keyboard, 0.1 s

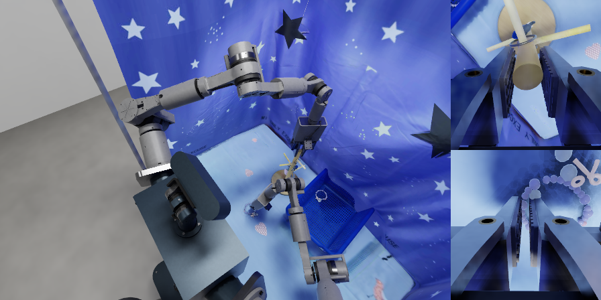R 133 1097 464, -19 96 19, -66 2 -75, 6. L 306 850 590, -1 100 1, -100 -1 -2, 19. Camera 1117, 0 82 58, 100 0 0

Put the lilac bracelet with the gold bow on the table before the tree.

R> f1 s1 x6 L> x6
